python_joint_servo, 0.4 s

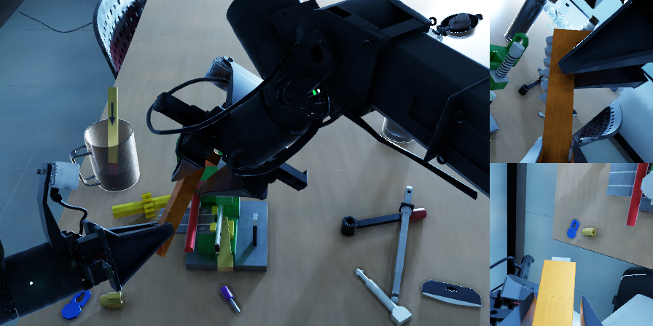R joints 37 105 111 -59 -22 44, 329 29 238, 17 62 -77, 6 -79 -62, 29. L joints -28 71 27 41 28 -32, 289 64 202, 57 -82 -5, -65 -49 58, 18. Camera -58 -41 600, 75 3 -65, 5 -100 0
right.servo_j([0.642, 1.838, 1.931, -1.035, -0.387, 0.765])
right.gripper.move(0.029)
left.servo_j([-0.483, 1.244, 0.469, 0.713, 0.496, -0.560])
left.gripper.move(0.018)

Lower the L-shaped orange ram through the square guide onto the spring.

right.servo_j([0.652, 1.852, 1.923, -1.012, -0.366, 0.786])
right.gripper.move(0.000)
left.servo_j([-0.483, 1.245, 0.466, 0.716, 0.497, -0.560])
left.gripper.move(0.000)
